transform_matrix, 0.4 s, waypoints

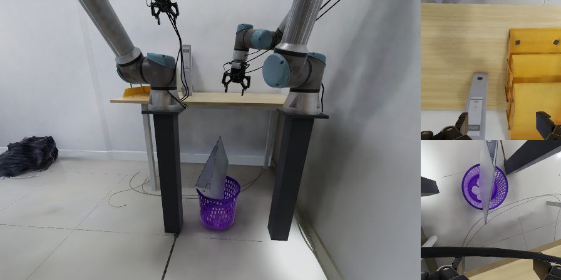R 200 -21 53, 15 10 -98, 27 95 14, 87. L 367 376 422, 49 2 -87, -4 100 0, 87. Camera -804 40 149, 94 6 -35, 7 -100 1
right matrix: -0.952 0.267 0.150 0.200 0.283 0.954 0.103 -0.021 -0.116 0.141 -0.983 0.053; gripper: 0.087
left matrix: -0.872 -0.040 0.489 0.367 -0.033 0.999 0.022 0.376 -0.489 0.002 -0.872 0.422; gripper: 0.087

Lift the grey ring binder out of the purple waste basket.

right matrix: -0.931 0.303 0.204 0.100 0.299 0.953 -0.048 0.063 -0.209 0.017 -0.978 -0.067
left gripper: 0.088
